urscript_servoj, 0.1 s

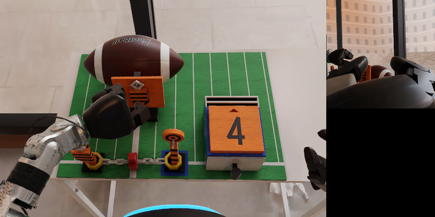R joints 33 -53 -1 -19 73 -21 -16, 246 -255 214, 65 65 40, 72 -70 -3, 35, tips -13 62 129, -14 106 126, -48 44 59. L joints -39 49 -34 10 95 -26 39, 375 104 158, 77 -5 -63, -5 -100 3, 53, tips 13 55 125, 13 117 133, 47 44 55. Camera 3 -6 757, 52 3 -85, -3 -100 -5
servoj([0.5702, -0.9216, -0.0116, -0.3252, 1.2696, -0.3746, -0.2845]) # right
rq_move(160) # right
set_thumb([-0.013, 0.062, 0.129]) # right
set_index([-0.014, 0.106, 0.126]) # right
set_middle([-0.048, 0.044, 0.059]) # right
servoj([-0.6743, 0.8542, -0.5890, 0.1768, 1.6604, -0.4572, 0.6742]) # left
rq_move(117) # left
set_thumb([0.013, 0.055, 0.125]) # left
set_index([0.013, 0.117, 0.133]) # left
set_middle([0.047, 0.044, 0.055]) # left

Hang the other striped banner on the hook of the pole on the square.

rq_move(147) # right
set_index([-0.014, 0.105, 0.126]) # right
servoj([-0.7788, 0.7338, -0.6451, 0.3174, 1.7114, -0.4651, 0.6565]) # left
rq_move(99) # left
